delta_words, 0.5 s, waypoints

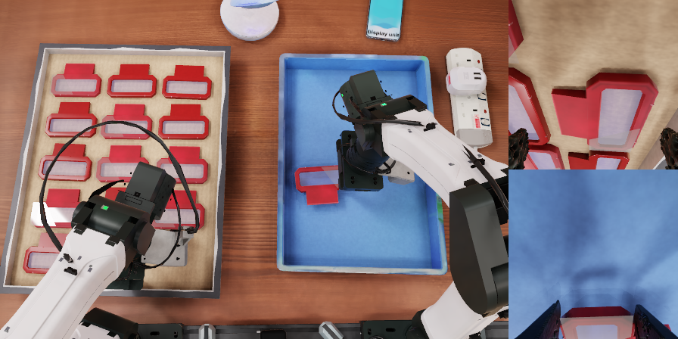R 160 855 257, -13 99 -3, 0 -3 -100, 45. L -229 812 117, -31 95 5, -2 5 -100, 79. Camera 888, -1 95 30, 100 1 0

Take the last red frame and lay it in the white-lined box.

R left 8 up 68 away 24 tipaway 12 tipleft 2 close 15 L right 6 up 36 away 12 tipaway 9 ccw 10 tipright 4 open 1
